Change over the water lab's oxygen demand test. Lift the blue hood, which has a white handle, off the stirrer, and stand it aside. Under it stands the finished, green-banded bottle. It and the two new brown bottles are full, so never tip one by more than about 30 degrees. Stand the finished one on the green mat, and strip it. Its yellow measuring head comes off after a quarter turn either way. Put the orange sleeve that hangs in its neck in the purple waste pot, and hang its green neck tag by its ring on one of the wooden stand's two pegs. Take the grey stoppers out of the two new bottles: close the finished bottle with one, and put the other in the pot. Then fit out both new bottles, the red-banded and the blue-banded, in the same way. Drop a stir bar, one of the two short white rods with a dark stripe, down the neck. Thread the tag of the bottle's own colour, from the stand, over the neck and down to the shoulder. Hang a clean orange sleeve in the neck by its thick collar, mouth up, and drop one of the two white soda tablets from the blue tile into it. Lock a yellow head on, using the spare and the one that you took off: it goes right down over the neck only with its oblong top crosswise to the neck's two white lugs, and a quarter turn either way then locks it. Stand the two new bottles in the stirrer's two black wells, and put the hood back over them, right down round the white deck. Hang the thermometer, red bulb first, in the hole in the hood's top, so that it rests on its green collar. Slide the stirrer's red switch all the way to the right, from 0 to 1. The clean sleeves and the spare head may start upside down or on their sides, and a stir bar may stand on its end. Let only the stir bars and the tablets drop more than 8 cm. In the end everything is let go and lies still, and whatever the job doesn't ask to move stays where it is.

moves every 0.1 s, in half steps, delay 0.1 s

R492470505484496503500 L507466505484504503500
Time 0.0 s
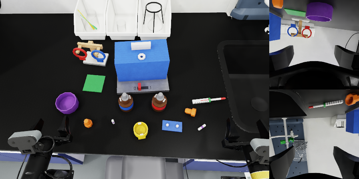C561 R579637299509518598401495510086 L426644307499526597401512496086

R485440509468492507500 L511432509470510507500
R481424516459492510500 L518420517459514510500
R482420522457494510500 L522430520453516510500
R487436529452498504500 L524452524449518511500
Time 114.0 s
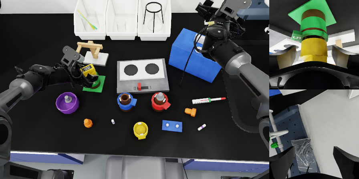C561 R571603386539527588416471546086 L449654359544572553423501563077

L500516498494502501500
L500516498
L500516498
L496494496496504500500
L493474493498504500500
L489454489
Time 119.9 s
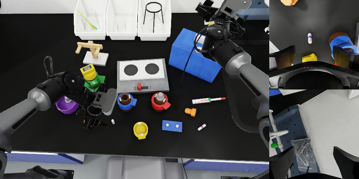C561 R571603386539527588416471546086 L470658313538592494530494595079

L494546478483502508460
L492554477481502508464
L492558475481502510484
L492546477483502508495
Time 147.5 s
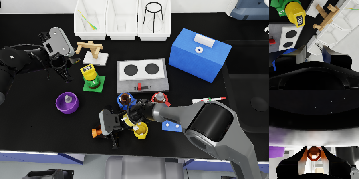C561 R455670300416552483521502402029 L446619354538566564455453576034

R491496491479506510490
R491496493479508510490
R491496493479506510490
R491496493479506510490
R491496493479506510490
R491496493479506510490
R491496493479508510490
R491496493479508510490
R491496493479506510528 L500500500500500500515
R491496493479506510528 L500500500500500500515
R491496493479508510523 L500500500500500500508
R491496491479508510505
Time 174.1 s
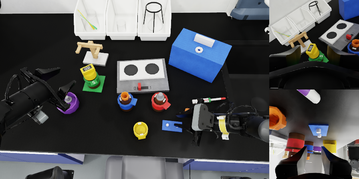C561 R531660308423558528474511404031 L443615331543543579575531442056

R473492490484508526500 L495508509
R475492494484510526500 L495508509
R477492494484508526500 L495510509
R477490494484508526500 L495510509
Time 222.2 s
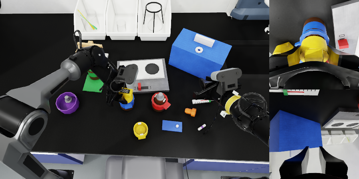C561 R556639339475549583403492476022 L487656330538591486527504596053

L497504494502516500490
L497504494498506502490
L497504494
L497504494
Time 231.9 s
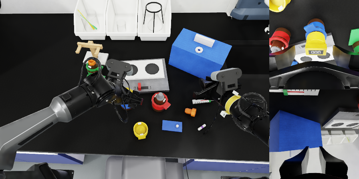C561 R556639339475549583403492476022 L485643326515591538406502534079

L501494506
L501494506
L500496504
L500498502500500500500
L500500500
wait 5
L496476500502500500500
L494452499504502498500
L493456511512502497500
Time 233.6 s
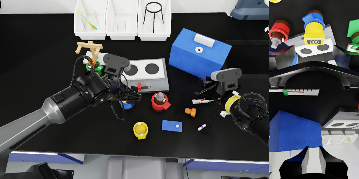C561 R556639339475549583403492476022 L485637328518588545407501536079

L505518512
L503510506
L501506506
L501506506
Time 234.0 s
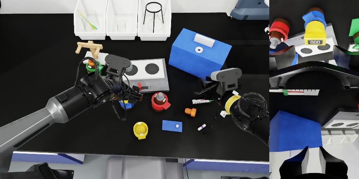C561 R556639339475549583403492476022 L486639330519587545407501536079

L500508504
L500506504
L500506504
L500506504
L500506504
L500506504
L500506504
L500506502
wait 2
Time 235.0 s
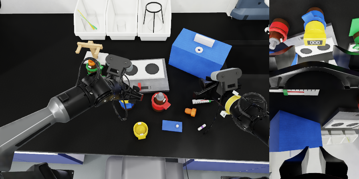C561 R556639339475549583403492476022 L486640330519587546407501536079

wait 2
L500510504500500500492
L501522508500500500492
L503528508
L503528508
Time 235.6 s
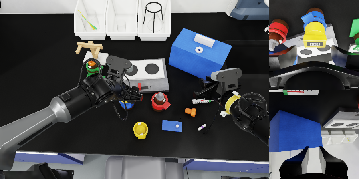C561 R556639339475549583403492476022 L486642331518587546407501536072

L503522508
L501518506
L501516506
L501516506
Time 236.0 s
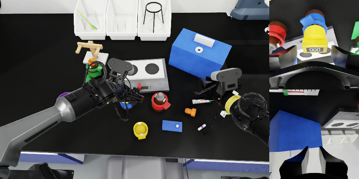C561 R556639339475549583403492476022 L487646332518587546407501536072

L503516506
L500510504
L500504502
hold
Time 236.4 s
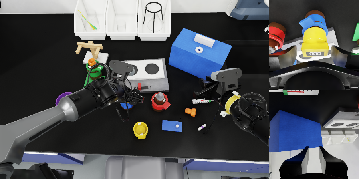C561 R556639339475549583403492476022 L487649332518587546407501536072

hold
hold
L498500500500500500460
L498500500500500500460
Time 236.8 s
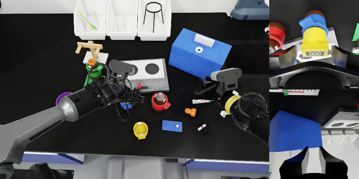C561 R556639339475549583403492476022 L487649332518587546407501536064

L500500500500500500460
L500498500500500500460
L500498500500500500460
L500498500500500500460
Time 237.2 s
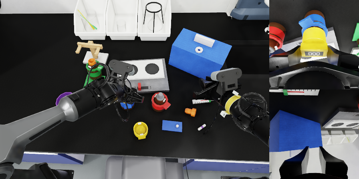C561 R556639339475549583403492476022 L487649333518587546407501536052

L496506496496500502490
L491514491494498505490
L491514493494498505490
L495508490494512501490
L499502488496526498490
L501502490496538498490
L503502488498542498490
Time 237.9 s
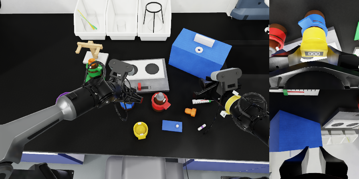C561 R556639339475549583403492476022 L487649333522587544410501543052

L505502488498540498490
L507500487498540496490
L509502489496540496490
L511504487494540497490
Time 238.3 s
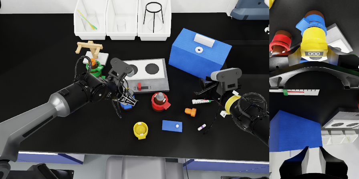C561 R556639339475549583403492476022 L487649332531587538421502562052

L507504491498542500490
L504502498502544502490
L504502498502530500490
L506502495498516500490
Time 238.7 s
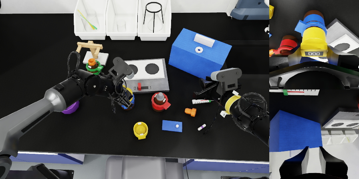C561 R556639339475549583403492476022 L487649332538587531437499578052

L505502493496506498490
L505502493
L505502493
L505502493
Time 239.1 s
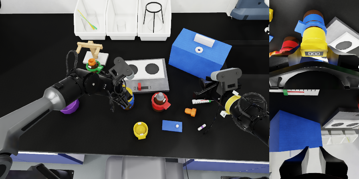C561 R556639339475549583403492476022 L487649332539587530441499580052

L505502493
L505502493
L503502494
L504502496
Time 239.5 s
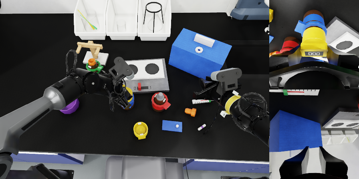C561 R556639339475549583403492476022 L487649332539587530441499581052

L504502496
L502502496
L502502496
L502502496
L502502496
L502502496
L502502496
L502502496
L502502496
L502502496
L505468506505496493490
L509434515513496489490
L509424515513496489490
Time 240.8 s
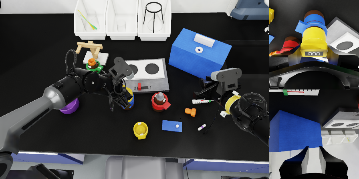C561 R556639339475549583403492476022 L487648332540587529441500581052

L509418515513496489490
L506404520515496491490
L504394522513494493490
L502398546513486493490
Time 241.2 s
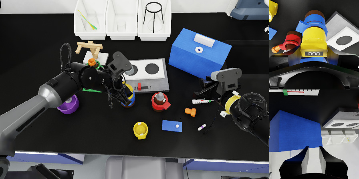C561 R556639339475549583403492476022 L488641332541587529441501581052

L500406570513478493490
L499422580511476493490
L500442592511472493490
L503452598511472493490
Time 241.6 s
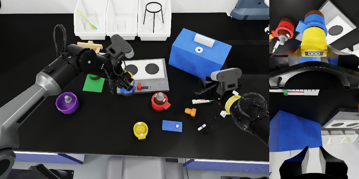C561 R556639339475549583403492476022 L488631341538586533434500575052

L507454602513470491490
L509452606515470491490
L511450603517472490490
L511448597519474492490
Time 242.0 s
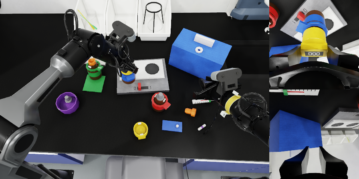C561 R556639339475549583403492476022 L490632355533587537424501565052

L509452596519476492490
L504454594519476492490
L503470574521482490490
L501484554521488492490
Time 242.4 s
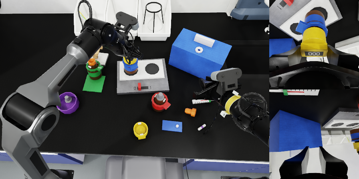C561 R556639339475549583403492476022 L492635369528587541417501556052

L501484536521494492490
L502478528521496492490
L502470520521498492490
L502466518521498492490
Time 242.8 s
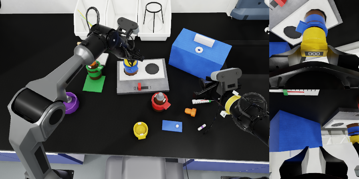C561 R556639339475549583403492476022 L491644372526587541415500553052

L499466514519498492490
L497472508516498495490
L497478506512498497490
L497478506510498497490
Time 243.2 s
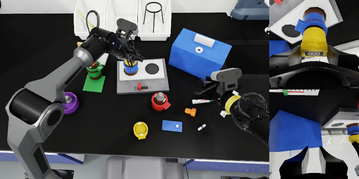C561 R556639339475549583403492476022 L492644373528585545415500553052

L494482505510498499490
L494488505510500499490
L494494503508500499490
L494500503506500501490
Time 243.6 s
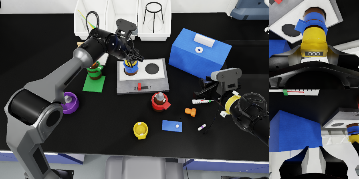C561 R556639339475549583403492476022 L492644373528585545415501552052

L494500503506500501490
L494498503506500501490
L494498503506500501490
L494498503506500501490
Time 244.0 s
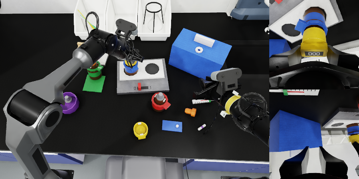C561 R556639339475549583403492476022 L491644372529584546414501552052

L494498503506500501490
L494498503506500501490
L494498503506502503490
L494500503
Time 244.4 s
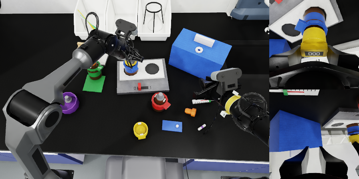C561 R556639339475549583403492476022 L491644372529584546414501552052

L494498503
L494498503
L494500503
L494498503
L494498503
L494498503
L494498503504500502528
L494498503504500502528
L496498502504500502523
L499476508510500499500
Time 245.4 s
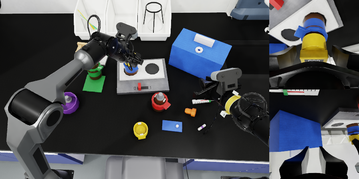C561 R556639339475549583403492476022 L491648371527586543414501552077

L501458512514500497500
L501456512514500497500
L501456512514500497500
L503410514521500490500
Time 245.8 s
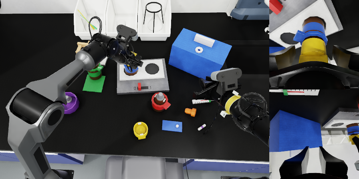C561 R556639339475549583403492476022 L490650371526587543415500552078

L505364514529500485500
L498350504527500486500
L489354493521500488500
L449390468508498495500
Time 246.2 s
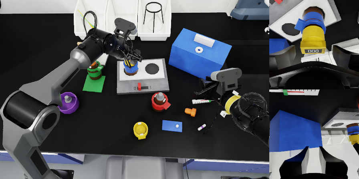C561 R556639339475549583403492476022 L490640371529583547415500552078

L415420449496498500500
L380446440490496499500
L364466436488496497500
L369490478488494495500
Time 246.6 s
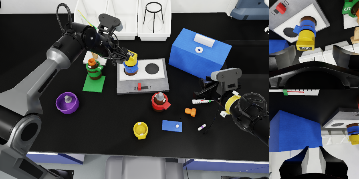C561 R556639339475549583403492476022 L476632363527587542414502551078

L381506519489494493500
L404516545490498499500
L422524549490502505500
L445522541493504507500
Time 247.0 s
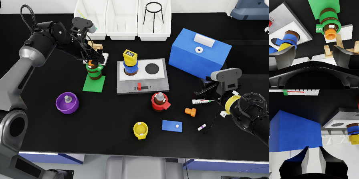C561 R556639339475549583403492476022 L456637365526590534412507547078

L463518531493504507500
L478518522496502504500
L487518515498502502500
L493504509
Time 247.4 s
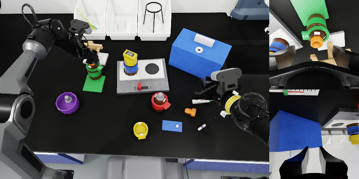C561 R556639339475549583403492476022 L449645370523594527413508548078

L497488508
L499478506506500499500
L501474506508500499500
L500474504508500499500
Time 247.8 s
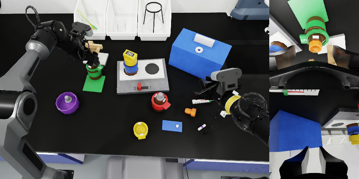C561 R556639339475549583403492476022 L449648370522594525413508549078

L499472506508498499500
L498474504508498499500
L498474504506498499500
L498472504508500499500
L498472504506500497500
L498472504506500497500
L500472502506500497500
L502472502506500497500
L502472502506498497500
L502472502506498497500
L502472502506500497500
L500472502508500497500
L502472502508500497500
L502472502506498497500
L502470502506498497500
L502470504508498497500
L500470504508500497500
L500470504508500497500
L502470504508500497500
L502470502506498497500
L502470504506498497500
L502470504508498497500
L502470502508500497500
L500470502506498497500
L500470504506498497500
L502470504508498497500
L502470502508500497500
L502470502506500497500
L500470502506498497500
L500470502506498497500
L502470502508498497500
L502470502508500497500
L500470502506500497500
L500470502506498497500
L502470502506498497500
L502470502506498497500
L502470502508500497500
L500470502508500497500
L500470504508498497500
L502470502506498497500
L502470502506498497500
L502470502508500497500
L500470504508500497500
L500470502506498497500
L502470502506498497500
L502470502506498497500
L502470502508500497500
L500470502506500497500
L500470502506498497500
L502470502508498497500
L502470502508498497500
L502470502506500497500
L500470504506500497500
L500470504508500497500
L502470502506498497500
L502470502506498497500
L502470502506498497500
L502470502506500497500
L502470502506500497500
L500470502506498497500
L502470502506498497500
L502466500506500497500
L502460500506500497500
L500458500506500497500
L500458500506498497500
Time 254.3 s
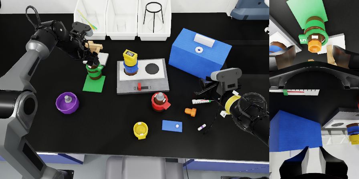C561 R556639339475549583403492476022 L449648370522594525413507549078

L500460498506498497500
L500460498506498497500
L500460498506498497500
L500460500508498497500
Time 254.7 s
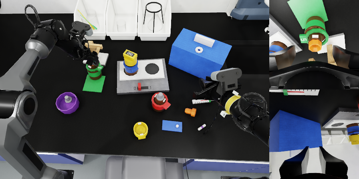C561 R556639339475549583403492476022 L449647370522594524413508549078

L500462500508498497500
L500462500508498497500
L500462500508498497500
L500462500508498497500
L500470500506498497500
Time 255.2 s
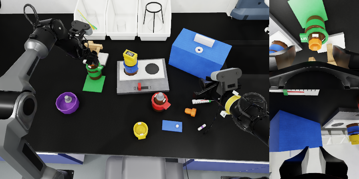C561 R556639339475549583403492476022 L449646370522594525413507549078

L502480500
L502492500
L502496500
L502496502
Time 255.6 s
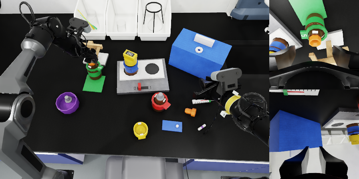C561 R556639339475549583403492476022 L449643370522594527413507549078

L502496502
L502496502
hold
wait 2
L506522501498500500475
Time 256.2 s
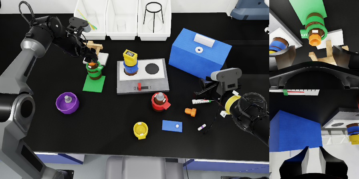C561 R556639339475549583403492476022 L449642370523593528413507549078

L510542503498500500475
L510554505498500500487
L510558505
L512552505496502498500
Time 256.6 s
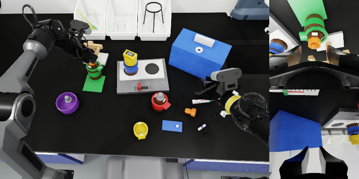C561 R556639339475549583403492476022 L449647371522594527413507548054

L512540503
L510532503
L508530503502502500500
L508530503
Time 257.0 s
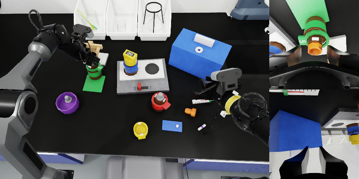C561 R556639339475549583403492476022 L450651371523594526412509547054

L508528503
L506526503502502502500
L503524506
L502520504
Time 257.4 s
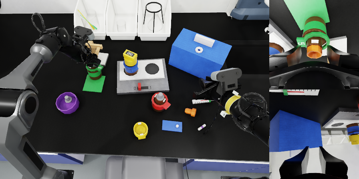C561 R556639339475549583403492476022 L450654372523593528412508546054

L504516502
L504514500
L504514500
L504514498
L504514498
L504512498
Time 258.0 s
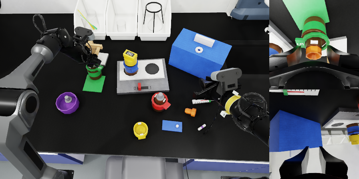C561 R556639339475549583403492476022 L450655372523593528412508546054

L504510500
L504510500
L504510500
L504510500
L504510500
L504510500
L502508500
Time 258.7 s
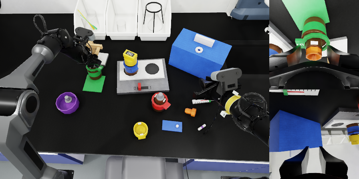C561 R556639339475549583403492476022 L450656372523593528412508547054

L502504498
L500502498
hold
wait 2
L500500500502502502460
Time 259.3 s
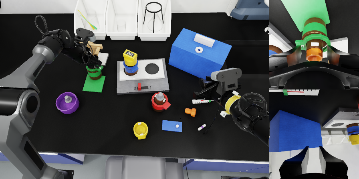C561 R556639339475549583403492476022 L450656372523593527412508547054

L500500500502502502460
L500500500502500502461
L500498500500500500467
L500498500500500500467
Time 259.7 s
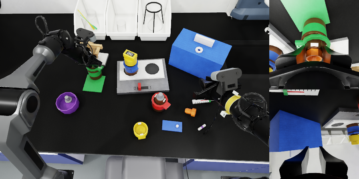C561 R556639339475549583403492476022 L450657372523593528412507548034

L500498500500500502467
L498468504504500502490
L499438508510500501490
L495434492510498501490
L492434479510494501490
L484452455510484501490
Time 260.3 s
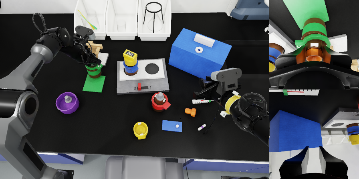C561 R556639339475549583403492476022 L450652371522593529413506548034

L478474434510476501490
L473490426510472503490
L470494428512470505490
L471494440512472505490
